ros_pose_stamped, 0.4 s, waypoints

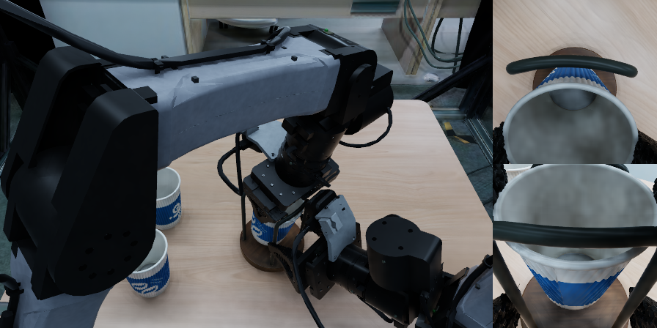R 279 24 67, 68 67 -30, 70 -71 1, 71. L 299 43 120, 18 18 -97, 67 -74 -2, 74. Camera -55 86 554, 70 1 -71, 1 -100 0
right_pose: {position: {x: 0.2788, y: 0.0238, z: 0.0670}, orientation: {x: -0.744, y: -0.310, z: -0.549, w: 0.222}}
right_gripper: {position: 0.0714}
left_pose: {position: {x: 0.2991, y: 0.0425, z: 0.1203}, orientation: {x: -0.927, y: -0.354, z: -0.115, w: 0.052}}
left_gripper: {position: 0.0740}

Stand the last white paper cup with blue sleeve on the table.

right_pose: {position: {x: 0.2789, y: 0.0238, z: 0.0671}, orientation: {x: -0.744, y: -0.309, z: -0.550, w: 0.222}}
right_gripper: {position: 0.0546}
left_pose: {position: {x: 0.3032, y: 0.0464, z: 0.1333}, orientation: {x: -0.925, y: -0.355, z: -0.123, w: 0.050}}
left_gripper: {position: 0.0714}
